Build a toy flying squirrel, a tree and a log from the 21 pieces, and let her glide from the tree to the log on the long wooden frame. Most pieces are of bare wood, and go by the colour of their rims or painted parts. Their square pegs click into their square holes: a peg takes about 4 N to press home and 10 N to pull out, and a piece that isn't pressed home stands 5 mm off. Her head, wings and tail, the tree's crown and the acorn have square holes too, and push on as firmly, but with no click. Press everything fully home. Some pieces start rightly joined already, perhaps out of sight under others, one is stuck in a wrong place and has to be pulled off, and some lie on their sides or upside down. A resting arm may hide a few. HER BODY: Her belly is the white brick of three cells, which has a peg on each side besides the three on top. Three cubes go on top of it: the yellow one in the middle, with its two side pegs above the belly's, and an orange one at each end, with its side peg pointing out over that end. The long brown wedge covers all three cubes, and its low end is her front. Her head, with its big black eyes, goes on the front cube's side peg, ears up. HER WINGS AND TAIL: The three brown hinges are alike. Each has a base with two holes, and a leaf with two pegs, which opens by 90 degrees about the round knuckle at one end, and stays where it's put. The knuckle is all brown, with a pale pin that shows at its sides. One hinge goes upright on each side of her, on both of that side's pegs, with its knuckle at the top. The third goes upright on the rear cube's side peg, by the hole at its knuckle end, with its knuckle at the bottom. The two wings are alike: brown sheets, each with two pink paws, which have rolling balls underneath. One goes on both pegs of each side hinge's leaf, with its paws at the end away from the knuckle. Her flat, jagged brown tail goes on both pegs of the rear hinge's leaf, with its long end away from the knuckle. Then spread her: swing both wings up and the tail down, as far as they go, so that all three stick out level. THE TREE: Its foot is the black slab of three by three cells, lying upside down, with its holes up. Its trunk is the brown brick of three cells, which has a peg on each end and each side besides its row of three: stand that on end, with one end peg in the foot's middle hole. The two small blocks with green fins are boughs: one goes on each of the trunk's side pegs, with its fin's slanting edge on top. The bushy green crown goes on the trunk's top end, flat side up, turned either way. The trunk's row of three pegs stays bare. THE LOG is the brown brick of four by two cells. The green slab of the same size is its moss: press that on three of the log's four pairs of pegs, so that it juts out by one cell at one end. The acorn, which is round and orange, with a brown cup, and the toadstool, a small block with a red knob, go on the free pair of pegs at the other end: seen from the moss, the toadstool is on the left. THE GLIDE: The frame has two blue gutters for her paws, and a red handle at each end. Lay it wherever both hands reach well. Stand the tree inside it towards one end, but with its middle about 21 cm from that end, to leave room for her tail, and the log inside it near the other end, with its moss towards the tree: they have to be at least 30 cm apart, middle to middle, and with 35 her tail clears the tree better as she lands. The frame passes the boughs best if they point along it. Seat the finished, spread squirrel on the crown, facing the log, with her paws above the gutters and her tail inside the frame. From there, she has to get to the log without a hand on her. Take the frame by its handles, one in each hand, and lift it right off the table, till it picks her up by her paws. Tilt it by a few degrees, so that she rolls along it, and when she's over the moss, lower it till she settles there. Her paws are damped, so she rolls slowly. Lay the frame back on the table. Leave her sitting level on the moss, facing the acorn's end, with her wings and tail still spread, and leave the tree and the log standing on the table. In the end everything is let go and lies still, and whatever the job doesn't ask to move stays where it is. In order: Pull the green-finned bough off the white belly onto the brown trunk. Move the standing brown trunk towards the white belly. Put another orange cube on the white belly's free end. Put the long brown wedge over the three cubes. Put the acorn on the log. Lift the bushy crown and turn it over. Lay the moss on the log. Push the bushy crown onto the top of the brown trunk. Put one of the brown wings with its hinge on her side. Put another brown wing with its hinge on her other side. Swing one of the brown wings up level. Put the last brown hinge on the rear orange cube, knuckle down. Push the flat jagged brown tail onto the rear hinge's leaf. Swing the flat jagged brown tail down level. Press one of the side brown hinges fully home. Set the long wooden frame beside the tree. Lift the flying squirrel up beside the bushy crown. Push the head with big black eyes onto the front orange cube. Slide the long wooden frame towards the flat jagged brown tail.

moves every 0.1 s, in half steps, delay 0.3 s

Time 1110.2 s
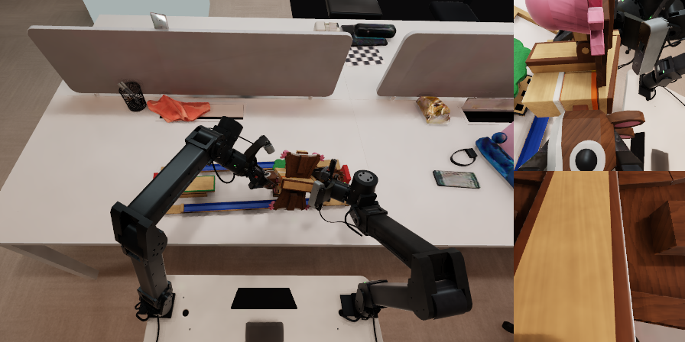C558 R535682359416517551516418554031 L511671346579560487524450417043

R494494494503494501490 L518498502
R489490491503492501490 L523500500
R483488487503488503490 L526500502502504495490
R480484484505486502490 L527500504504504494490
